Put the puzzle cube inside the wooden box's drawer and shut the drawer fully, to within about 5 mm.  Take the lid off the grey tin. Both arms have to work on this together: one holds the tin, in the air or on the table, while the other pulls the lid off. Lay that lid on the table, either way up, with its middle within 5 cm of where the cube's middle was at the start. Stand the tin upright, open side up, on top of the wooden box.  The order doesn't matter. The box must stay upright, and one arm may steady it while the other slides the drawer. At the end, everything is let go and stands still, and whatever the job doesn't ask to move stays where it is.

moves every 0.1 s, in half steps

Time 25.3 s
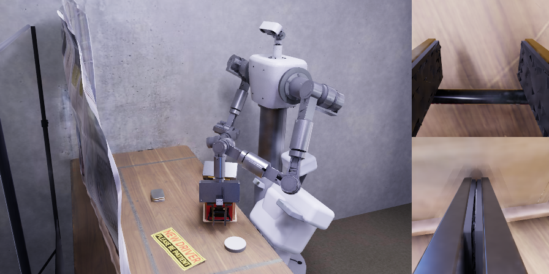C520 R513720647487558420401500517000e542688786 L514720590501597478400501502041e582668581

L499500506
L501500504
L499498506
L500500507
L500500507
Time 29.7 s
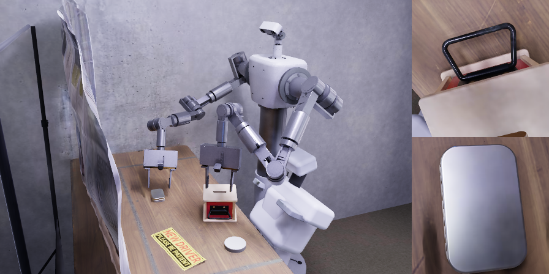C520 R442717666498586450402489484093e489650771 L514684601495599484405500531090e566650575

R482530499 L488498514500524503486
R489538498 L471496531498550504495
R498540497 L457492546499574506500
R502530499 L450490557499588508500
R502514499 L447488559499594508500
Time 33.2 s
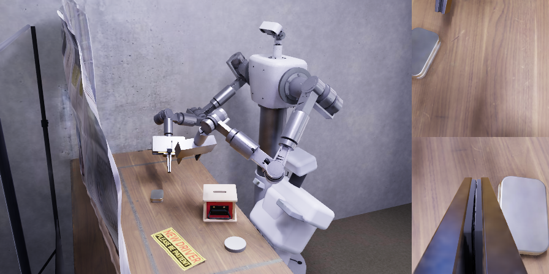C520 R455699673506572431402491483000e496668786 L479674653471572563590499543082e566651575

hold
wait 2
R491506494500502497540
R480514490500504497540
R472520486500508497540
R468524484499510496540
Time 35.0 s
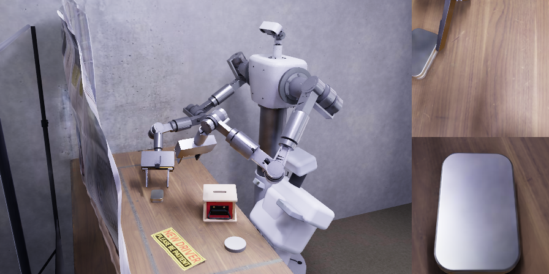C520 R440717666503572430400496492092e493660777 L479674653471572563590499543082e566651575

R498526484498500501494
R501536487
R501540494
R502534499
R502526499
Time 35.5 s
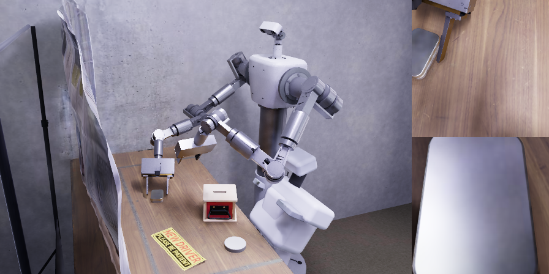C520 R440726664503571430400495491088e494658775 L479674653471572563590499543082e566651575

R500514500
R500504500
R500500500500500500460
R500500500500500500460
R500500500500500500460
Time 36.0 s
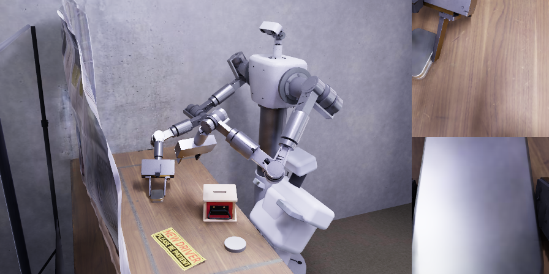C520 R440727664503571430400495492063e494658774 L479674653471572563590499543082e566651575

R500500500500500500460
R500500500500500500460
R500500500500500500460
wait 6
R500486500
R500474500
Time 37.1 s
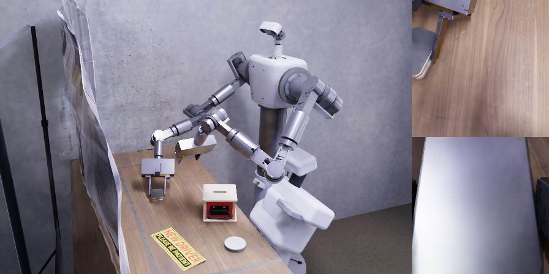C520 R440724663503571430400495492063e494659775 L479674653471572563590499543082e566652576

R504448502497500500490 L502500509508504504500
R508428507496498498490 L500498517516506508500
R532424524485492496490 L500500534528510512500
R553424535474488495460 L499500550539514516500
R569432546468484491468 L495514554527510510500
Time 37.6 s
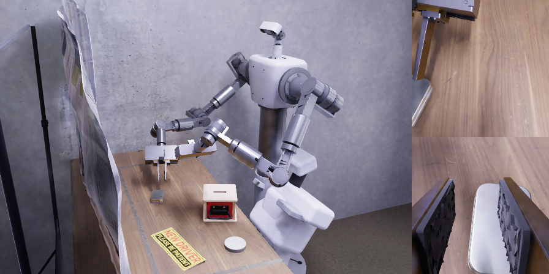C520 R449705668510560420401497485013e497666784 L478674661471553579594500535082e571659579

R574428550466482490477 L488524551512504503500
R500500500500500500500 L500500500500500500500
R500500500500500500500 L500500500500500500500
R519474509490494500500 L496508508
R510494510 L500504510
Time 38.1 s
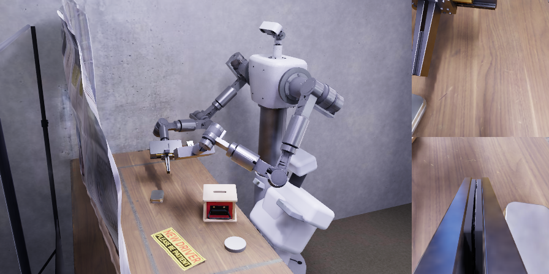C520 R455699672516551416402498480000e500672789 L477675665471550581594500534082e571662583

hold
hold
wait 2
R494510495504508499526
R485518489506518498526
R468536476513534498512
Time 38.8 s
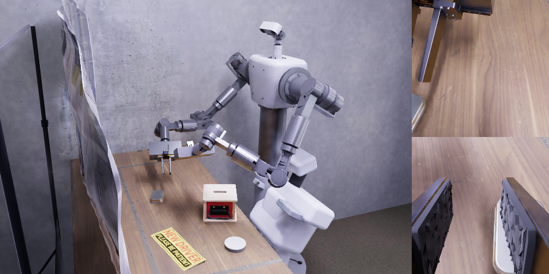C520 R451701670507554416400500491026e502673788 L477675665471550581594500534082e571662583

R455554466519548496500
R453556460520552497500
R453558463520552497500
R468552474514536499500
R483546483507520500500
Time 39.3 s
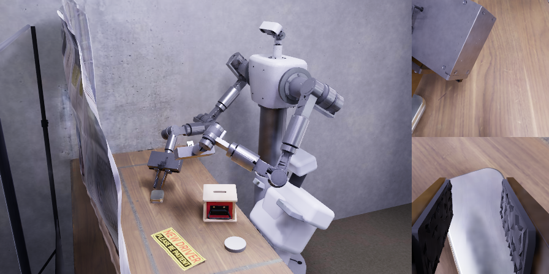C520 R441716662477567429405501531026e509672779 L477675665471550581594500534082e571662583

R493534490503510500500
R498526497
R500514500e490500507
R501504502e489498508
hold
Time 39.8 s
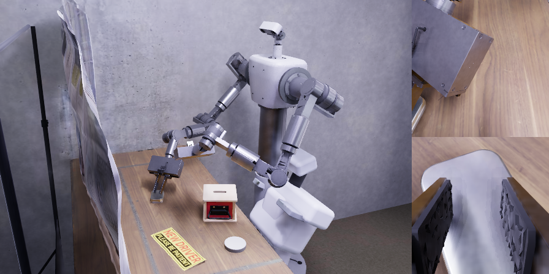C520 R441721662475568431406500534026e509672779 L477675665471550581594500534082e571662583

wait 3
R500502500
R499504498
R500506497
R500506500
R500504500
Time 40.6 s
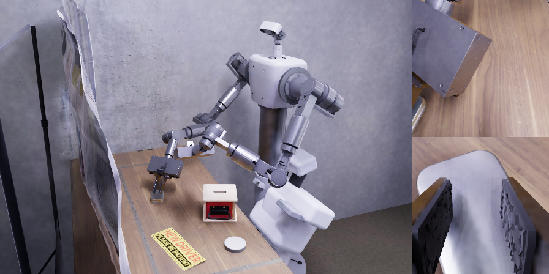C520 R440722661475568431406500534026e509672779 L477675665471550581594500534082e571662583

R500504500e488498507
R500506500e488498507
R498504501
R500504500
R500506500
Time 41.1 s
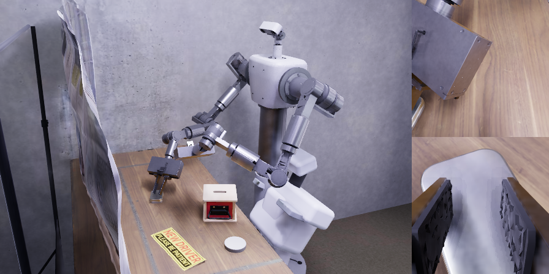C520 R440722661475567430406500534026e508672779 L477675665471550581594500534082e571662583

R500506500
R500506500
R500506500
R500500500
hold
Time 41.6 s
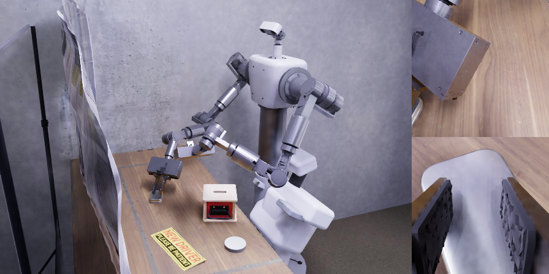C520 R440722660474567430406500534026e508672779 L477675665471550581594500534082e571662583

hold
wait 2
R507502510
R514502519
R509506516
R509506516
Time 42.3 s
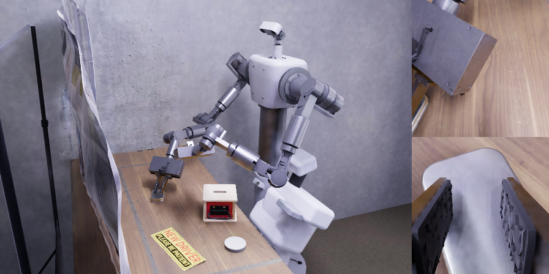C520 R442722663474567430406500534026e509674782 L477675665471550581594500534082e571662583

R514502519
R518504524
R514504522
R514504519
R517504523e504516529
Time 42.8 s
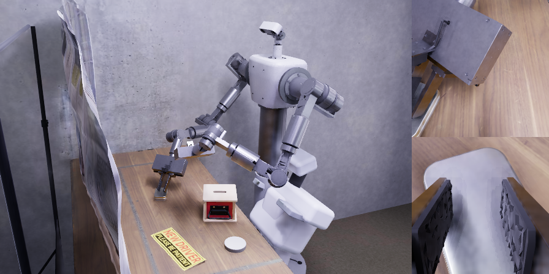C520 R446722668474567430406500534026e512678787 L477675665471550581594500534082e571662583

R518504524e505516531
R514504522
R514504522
R515504524
R518504524
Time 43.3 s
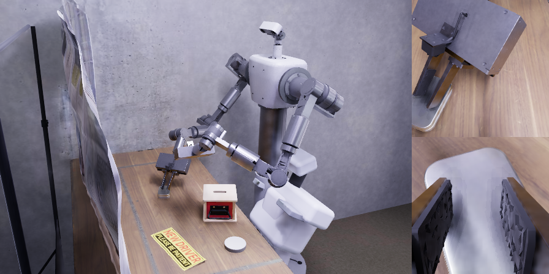C520 R449722674474566430406500534026e515682793 L477675665471550581594500534082e571662583

R515504521
R514504519
R513502521
R513504521
R511504519
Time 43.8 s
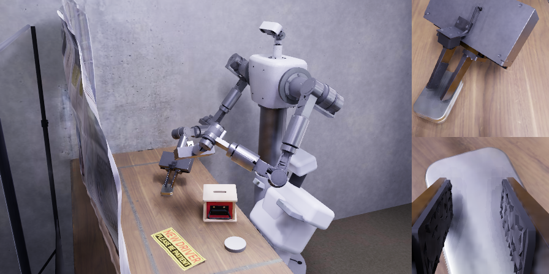C520 R453722679474566430406500534026e517684798 L477675665471550581594500534082e571662583

R512504516
R512504516
R511504515
R507504512
R507504512
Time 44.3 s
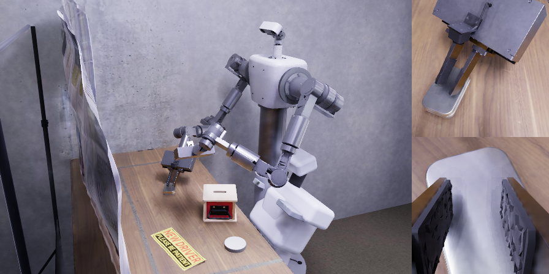C520 R455722682474566430406500534026e520686801 L477675665471550581594500534082e571662583

R507502510
R507502510
R506504508
R506504508
R505502506
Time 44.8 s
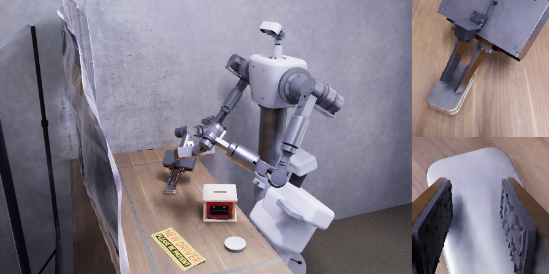C520 R457722684474566430406500534026e521687802 L477675665471550581594500534082e571662583

R503502508
R503502508
R504502505
R502504503
R504504505
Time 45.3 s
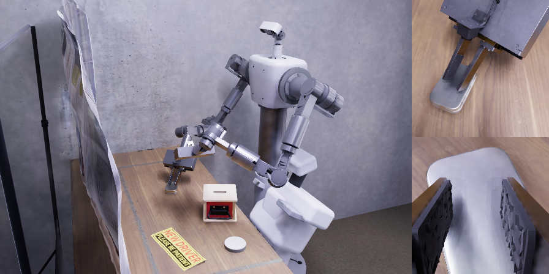C520 R457722685474566430406500534026e521687803 L477675665471550581594500534082e571662583

R504502505
R504502505
R504502505
R504502505
R504502505
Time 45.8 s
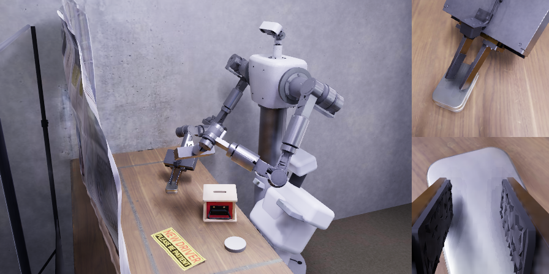C520 R458722686474567430406500534026e522688804 L477675665471550581594500534082e571662583

R502502506
R503504508
R504502505
R502502503
hold
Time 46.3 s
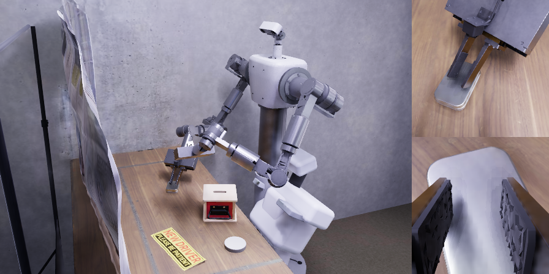C520 R459722686474567430406500534026e521687804 L477675665471550581594500534082e571662583

hold
hold
R500500500
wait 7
R500486500
R500470500
R499472498522490496540
R496480495541482492540
R492482489550476491540
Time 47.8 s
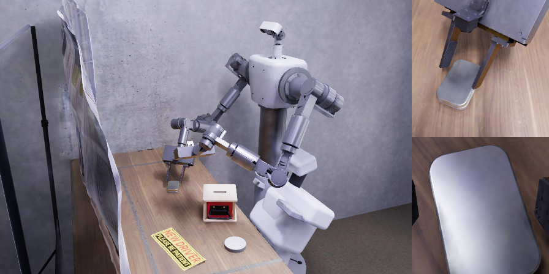C520 R459719688482579441404499528066e513682797 L477675665471550581594500534082e571662583

R495490489557472490528
R495488489555474490514
R495486489548478492500
R496490491534484495500
R497490492519490496500
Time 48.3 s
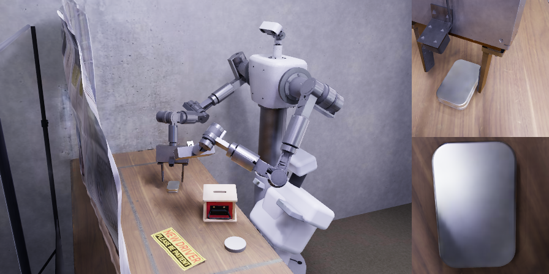C520 R458718686499598481400500506093e494655769 L477675665471550581594500534082e571662583

R500496497509496498500
hold
hold
hold
hold
R502508509500498500491
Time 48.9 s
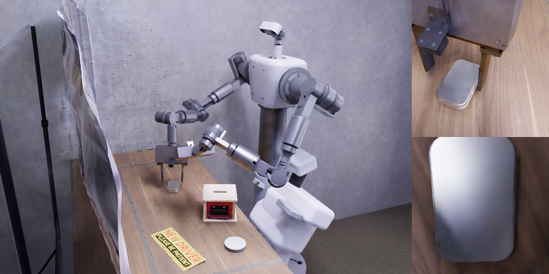C520 R458718686499599483400500505090e494653768 L477675665471550581594500534082e571662583

R504518522499498498491
R503532518
R502544509
R502534503
R501526502
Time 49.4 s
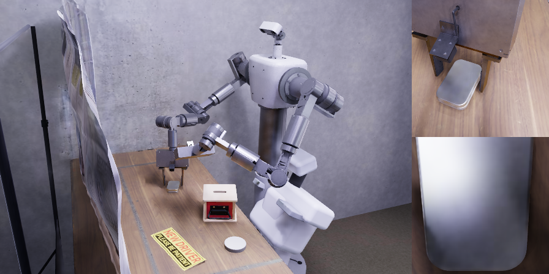C520 R458725689500599483400501505085e495656771 L477675665471550581594500534082e571662583

R500514500
hold
hold
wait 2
R500504500
R500506500
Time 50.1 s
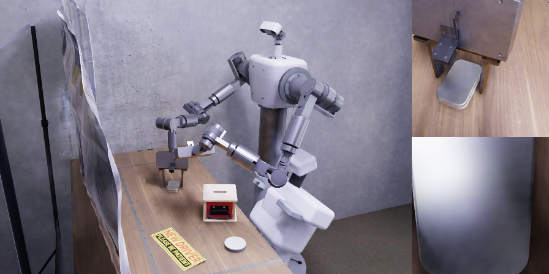C520 R458727689500599483400501505085e495657771 L477675665471550581594500534082e571662583

R500504500
R500504500
R500504500
R501504502
R500504500
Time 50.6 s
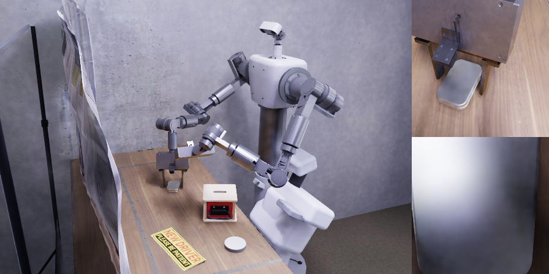C520 R458728689500599483400501505085e495657771 L477675665471550581594500534082e571662583

R500506500
R500506500
R500504500
R501504502
R501506502
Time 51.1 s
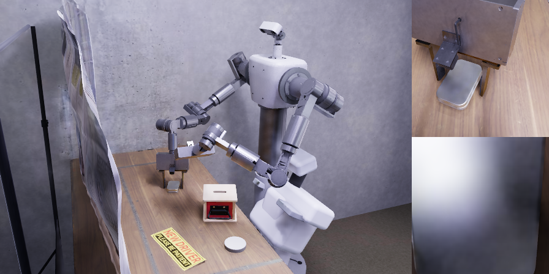C520 R458729689500599483400501505085e496657771 L477675665471550581594500534082e571662583

R500500500
R500500500
R501500502
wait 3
R501500502500500500460
R501498502500500500460
R500498500500500500460
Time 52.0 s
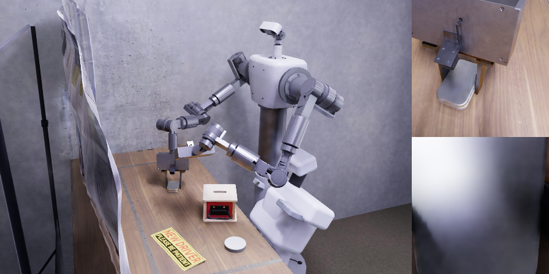C520 R458729689500599483400501504063e496658771 L477675665471550581594500534082e571662583

R500498500500500500460
R500498500500500500460
R500498500500500500460
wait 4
R500490500
R500482500
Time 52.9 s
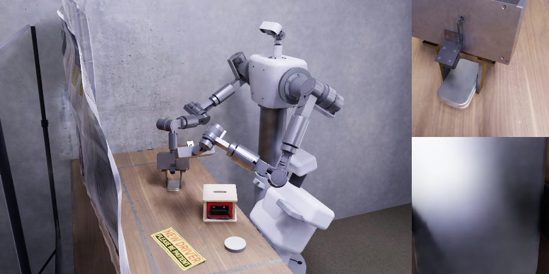C520 R459728690500599483400501504063e496658771 L477675665471550581594500534082e571662583

R500468500
R500454500
R502440496494498499490
R505430494492494499490
R516426491478484497490
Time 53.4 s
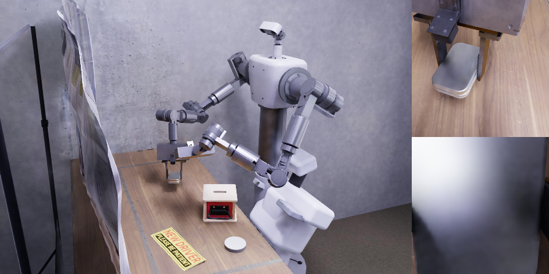C520 R460713688502597477400502500063e493656773 L477675665471550581594500534082e571662583

R525420484466476495490
R531424488462472493490e507532537 L498500501
R533418484458470494490e511530532 L497502502
R531424485461474494490 L494506512
R529428486464474494490 L493508520501498502500
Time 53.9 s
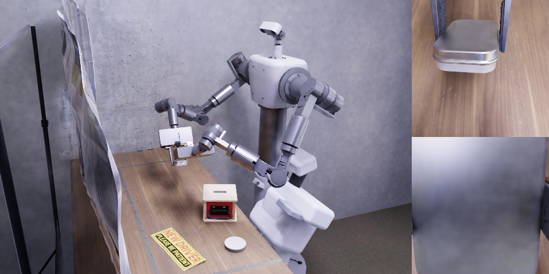C520 R468692683517583447404502473063e494662781 L476676666470550581594500534082e571662584

R522450489474482495490 L495504514
R512470493485490496490 L500502503
R506486498493494498490
hold
hold
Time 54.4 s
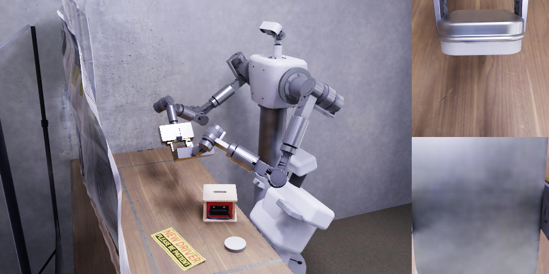C520 R471686682523577440406502465063e494663783 L476677667470550581594500535082e571663585

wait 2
L498508507500500497500
L497516512
L495520516500500497500
L493524520502500496500
L492522526500500497493
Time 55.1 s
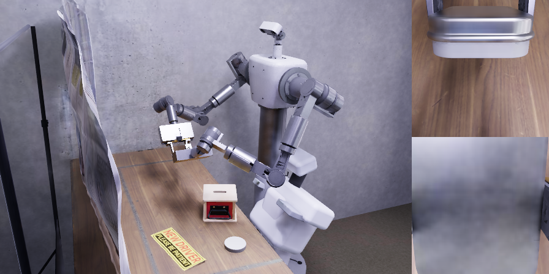C520 R471686682523577440406502465063e494663783 L475681671471550581594498535080e569665588

L491520529502500499493
L492514523
L493512518
L497506510
L500502503
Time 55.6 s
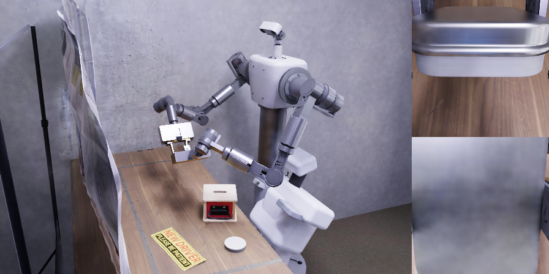C520 R471686682523577440406502465063e494663783 L473684676471550582594497535076e568666591

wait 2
L500502503
L498504504
L498502504498500501460
L500502503498500501460
L500500500500500500460
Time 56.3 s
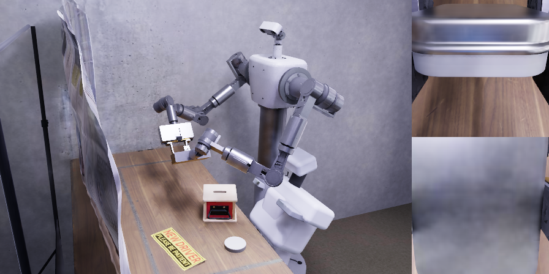C520 R471686682523577440406501465063e493663783 L473685676471550582594498535057e568666592

L500500500500500500460
L500500500500500500460
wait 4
R498492504
R496484508
R495478514
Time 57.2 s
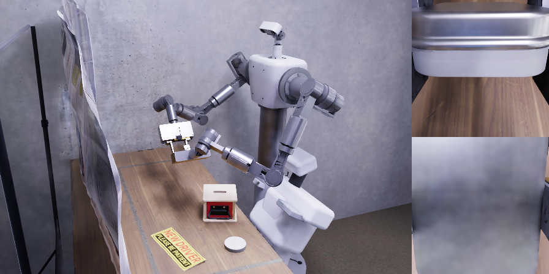C520 R471684683524577440406502465063e493663783 L473684677471550582594498535057e568666592

R493470515
R492468516
R491468519
R495482511
R497496502e506502495
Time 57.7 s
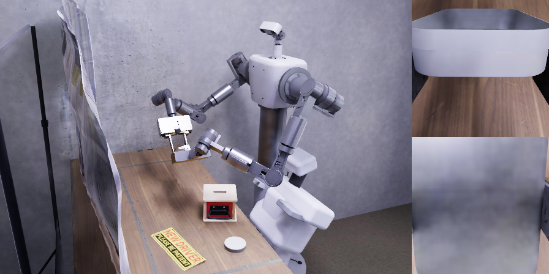C520 R469677687523577440406502466063e490661784 L473684677471550582594498535057e568666592

hold
hold
hold
hold
R492508513503506500490 L509500488503498500490
R485516523506510501490 L519502476
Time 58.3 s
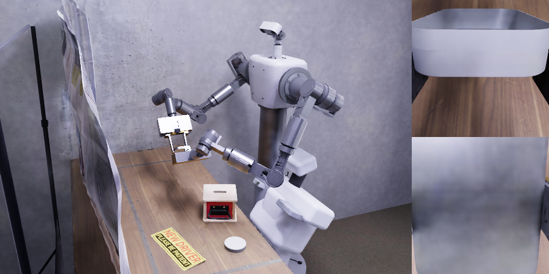C520 R468678688522577441405502468063e491661784 L474685675470549582593497535057e571667591

R465534550513518501490 L542506449505496504490
R449548572520528500490 L559506432510492507490
R439558589524534499490 L569510422512490506490
R435562595524534499490 L572508420514492505490
R433564598524536499490 L573508417514492505490
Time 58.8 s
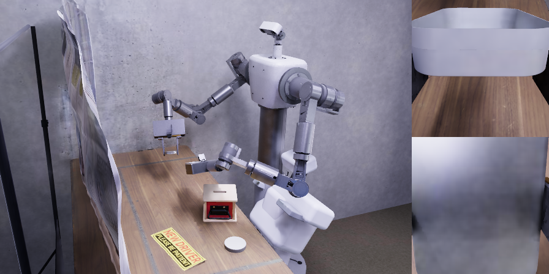C520 R453692709507588452400506496063e489665794 L490686657462539584591499541057e595673582

R433564598526536498490e502514533 L573508417512492506490
R433564598526536498490e501510529 L574510418512492506490
R435564597524536499490 L571508418514490505490e603512499
R433564598526536501490 L569510422514490505490e594510506
R435564597526536498490 L567514426511492505490
